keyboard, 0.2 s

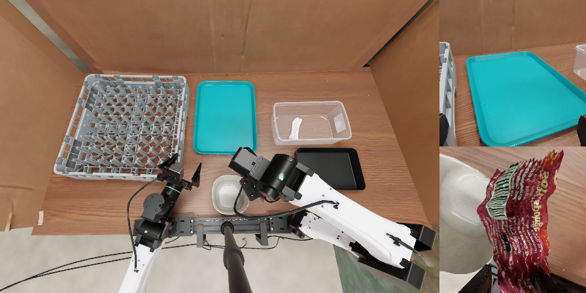R 105 586 70, -3 100 6, 88 0 47, 30. L -124 613 155, 38 11 92, 92 -4 -38, 94. Camera 790, -1 95 33, 100 1 0

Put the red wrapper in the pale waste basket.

R> a24 f3 s10 k1 q3 l1 x5
